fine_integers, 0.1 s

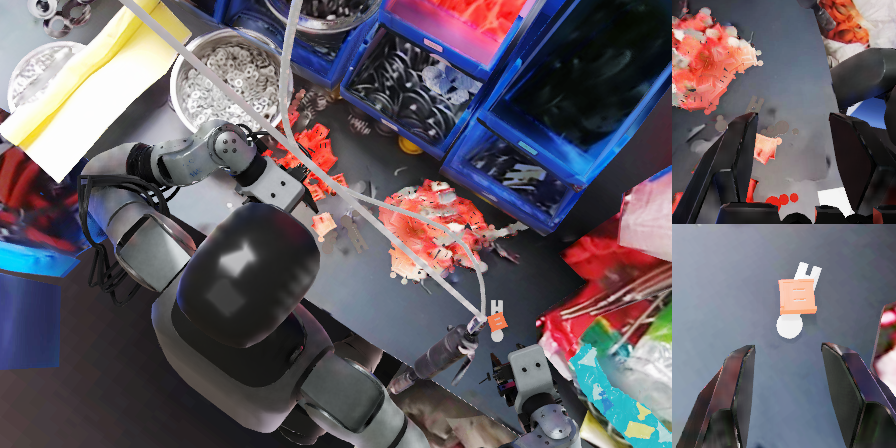R 187 -316 38, 39 59 -71, 81 -58 -3, 36. L 153 46 149, -7 -78 -62, -100 8 1, 42. Camera 34 -104 1324, 12 9 -99, 60 -80 0
18673,-31644,3845,-23231,-11735,-9340,3598,15328,4565,14947,16025,-17311,7699,4155

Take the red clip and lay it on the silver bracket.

16788,-34671,8224,-23679,-10618,-10288,3648,15351,4550,14972,16018,-17309,7722,4222
